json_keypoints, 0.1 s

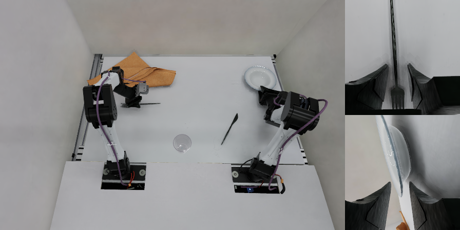R 455 -416 38, 93 -14 -34, -34 7 -94, 31. L 370 267 26, 3 -63 -78, -100 -8 2, 36. Camera -173 49 929, 46 3 -89, 2 -100 -2
{"right": {"points": [343.7, -399.5, 78.5, 463.8, -418.0, 61.5, 446.7, -414.7, 13.6]}, "left": {"points": [365.6, 342.1, 119.0, 341.8, 264.5, 26.3, 397.6, 269.3, 25.0]}}

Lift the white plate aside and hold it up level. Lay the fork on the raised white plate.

{"right": {"points": [349.9, -397.2, 76.7, 469.8, -416.2, 59.6, 453.1, -413.2, 12.4]}, "left": {"points": [366.8, 339.6, 115.7, 346.3, 260.5, 23.5, 401.7, 266.2, 23.1]}}
